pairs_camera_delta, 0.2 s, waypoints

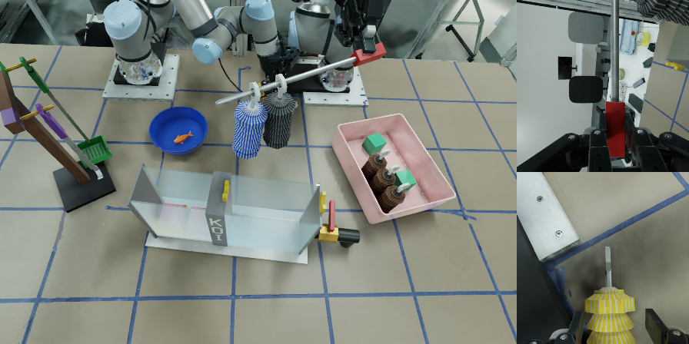R 73 -285 1032, 24 60 76, -44 77 -47, 65. L 180 -207 481, 10 98 -17, -18 18 97, 20. Camera 796, 7 -50 -87

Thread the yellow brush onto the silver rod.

R: position x=+1 y=+2 z=+4 rotation rx=-0.2 ry=+0.0 rz=-0.1 grip=+1 | L: position x=+0 y=+0 z=+0 grip=-20
